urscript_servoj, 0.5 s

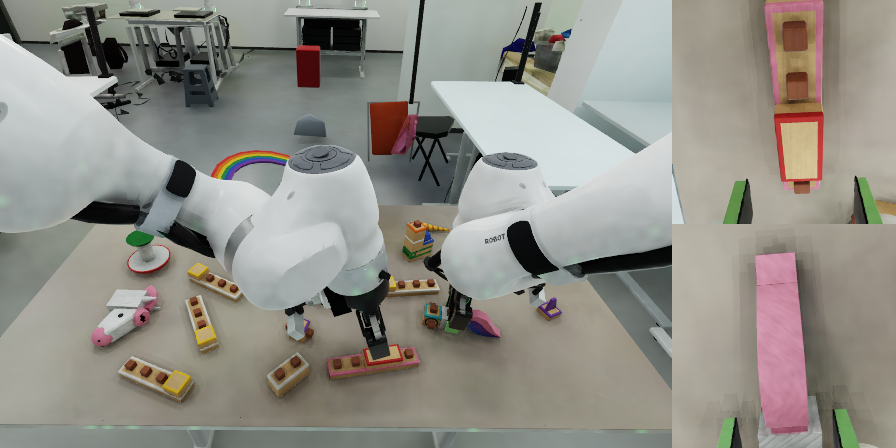R joints 4 -12 22 -156 8 146 127, 365 -238 22, 0 -1 -100, -97 26 0, 54. L joints -41 0 -19 -136 -8 150 -150, 275 -80 87, 5 -25 -97, 99 16 0, 53. Camera -69 1 584, 79 -2 -61, -1 -100 2
servoj([0.0782, -0.2133, 0.3904, -2.7154, 0.1420, 2.5514, 2.2246]) # right
rq_move(87) # right
servoj([-0.7089, 0.0000, -0.3385, -2.3723, -0.1340, 2.6158, -2.6198]) # left
rq_move(89) # left

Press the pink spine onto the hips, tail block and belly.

servoj([0.0908, -0.3481, 0.3673, -2.6696, 0.1769, 2.3691, 2.1946]) # right
rq_move(86) # right
rq_move(91) # left
